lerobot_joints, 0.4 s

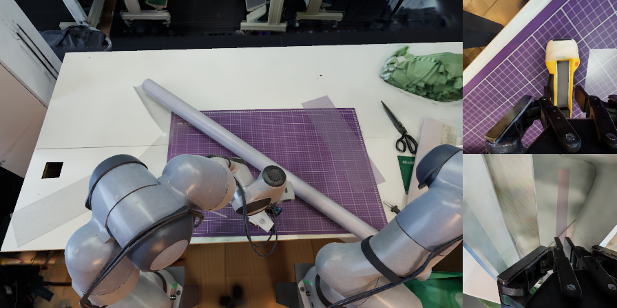R joints -38 39 -27 -103 70 146 -115, 366 -927 73, 45 -21 -87, 4 98 -21, 12. L joints -30 18 -23 -139 16 156 -26, 282 -101 26, 0 -1 -100, 64 76 -1, 43. Camera 8 32 1056, 45 -1 -89, -3 -100 0
{"right_j1.pos": -37.6, "right_j2.pos": 38.8, "right_j3.pos": -26.9, "right_j4.pos": -102.9, "right_j5.pos": 70.2, "right_j6.pos": 146.1, "right_j7.pos": -115.0, "right_grip.pos": 13, "left_j1.pos": -29.5, "left_j2.pos": 18.1, "left_j3.pos": -23.0, "left_j4.pos": -139.1, "left_j5.pos": 16.4, "left_j6.pos": 155.9, "left_j7.pos": -26.2, "left_grip.pos": 49}

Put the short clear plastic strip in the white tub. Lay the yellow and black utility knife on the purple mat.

{"right_j1.pos": -37.5, "right_j2.pos": 38.6, "right_j3.pos": -26.9, "right_j4.pos": -103.1, "right_j5.pos": 70.3, "right_j6.pos": 146.3, "right_j7.pos": -115.0, "right_grip.pos": 26, "left_j1.pos": -29.7, "left_j2.pos": 17.9, "left_j3.pos": -22.9, "left_j4.pos": -139.0, "left_j5.pos": 16.5, "left_j6.pos": 155.2, "left_j7.pos": -26.5, "left_grip.pos": 72}
